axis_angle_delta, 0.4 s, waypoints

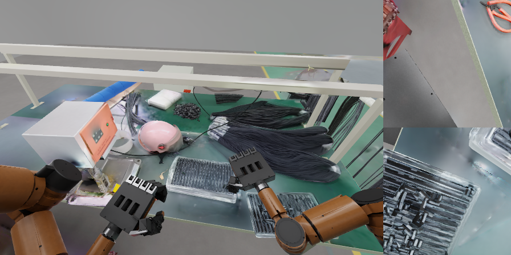R 548 -212 125, 14 -5 -99, -91 38 -14, 29, tips -95 -79 144, -90 -106 146, -66 -123 145, -37 -90 42, -19 -109 35. L 397 115 159, 17 -37 -92, 98 17 11, 41, tips -94 77 146, -98 118 149, -73 135 148, -37 90 43, -18 109 35. Base. Head 0 39. Camera 95 -1 787, 78 0 -63, 0 -100 0

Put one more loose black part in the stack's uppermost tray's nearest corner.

right position: -2.7 -8.2 -5.4; rotation: -0.08 0.00 1.00 19.5; gripper: 2.9; thumb: 0.0 0.0 0.1; index: 0.0 0.0 0.0; middle: 0.0 0.0 0.0; ring: 0.0 0.0 0.0; little: 0.0 0.0 0.0
left position: 0.0 0.0 0.0; rotation: 0.20 0.40 0.90 0.1; gripper: 4.0; thumb: 0.0 0.0 0.0; index: 0.0 0.0 0.0; ring: 0.0 0.0 0.0; little: 0.0 0.0 0.0
base: 0.0 0.0 0.0
